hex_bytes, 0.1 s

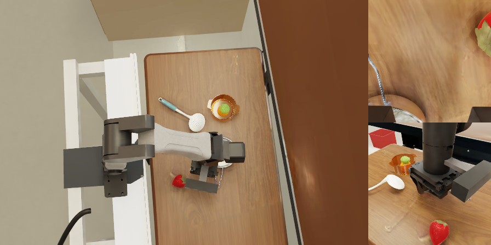R 66 1279 223, -5 100 0, -98 -5 20, 24. Camera 1298, 0 97 23, 100 0 0

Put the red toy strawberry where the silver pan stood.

8957DA70383680C6E1ACD
